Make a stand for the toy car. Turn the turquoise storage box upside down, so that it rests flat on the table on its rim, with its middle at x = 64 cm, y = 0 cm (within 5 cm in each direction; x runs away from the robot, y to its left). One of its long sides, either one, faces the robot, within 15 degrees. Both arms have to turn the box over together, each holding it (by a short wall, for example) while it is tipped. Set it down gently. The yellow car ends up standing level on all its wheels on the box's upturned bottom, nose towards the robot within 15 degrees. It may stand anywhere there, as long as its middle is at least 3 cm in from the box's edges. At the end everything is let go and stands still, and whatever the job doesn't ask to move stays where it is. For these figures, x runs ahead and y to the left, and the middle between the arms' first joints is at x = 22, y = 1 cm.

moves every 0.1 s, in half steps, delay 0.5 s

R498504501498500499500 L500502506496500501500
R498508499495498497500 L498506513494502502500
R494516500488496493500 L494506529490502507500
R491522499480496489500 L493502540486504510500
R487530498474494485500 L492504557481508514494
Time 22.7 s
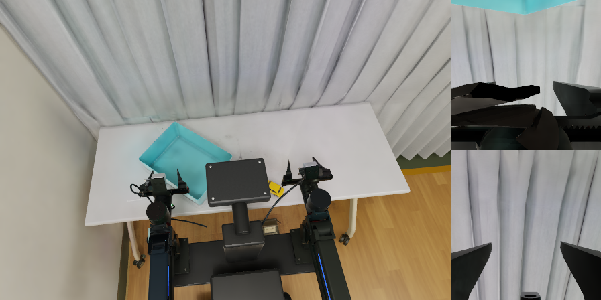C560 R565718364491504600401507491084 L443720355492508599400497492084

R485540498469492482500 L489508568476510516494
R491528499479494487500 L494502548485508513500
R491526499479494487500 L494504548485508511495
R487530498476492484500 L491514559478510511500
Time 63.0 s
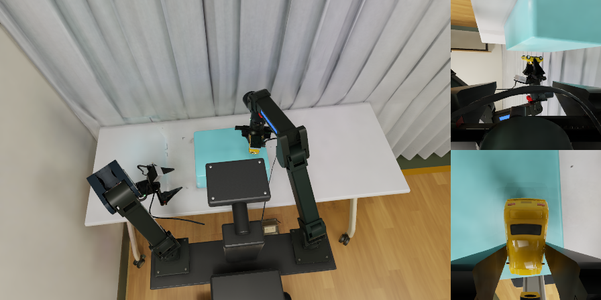C560 R526751400496598482600502493043 L452739355588525542457502590083

R506524492496492495490
R506518492496494495490
R508518493496496495490
R508522493496498495490
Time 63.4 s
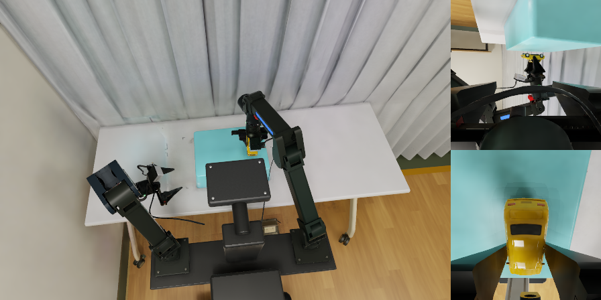C560 R524753399499598479600503507043 L452739355588525542457502590083

R508520493496500495490
R508514493496500495490
R508512493496500495490
R508512493496500495490
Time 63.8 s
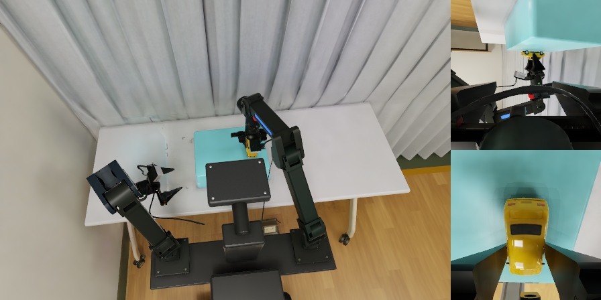C560 R523756398500598479599503511043 L452739355588525542457502590083

R508510493496500495490
R508512493496500495490
R508510493496500495490
R506510494496500495490
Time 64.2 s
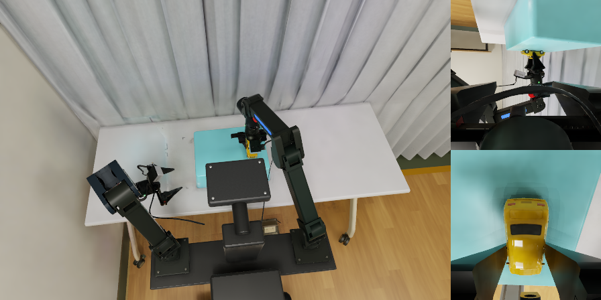C560 R524757398500598479599503511043 L452739355588525542457502590083

R506510494496500495490
R506510494496500495530
R506510494496500495530
R506508494497500497526
R506500498499500498507
R508500500
R506500500
R505500503
R503490503
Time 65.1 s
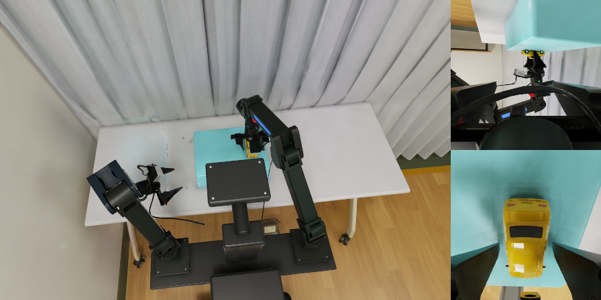C560 R523758397500597478599502511068 L452739355588525542457502590083

R501480504502500501500
R500454506507500502500
R499432509508500506500
R513414509511500507500
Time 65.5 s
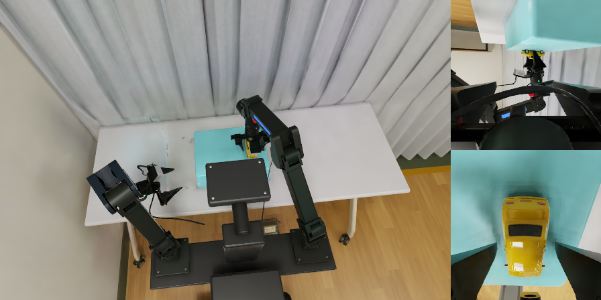C560 R524758397501597477599501511071 L452739355588525542457502590083

R530414501511498507500
R543424497511498507500
R547438496510498505500
R535458498507498504500
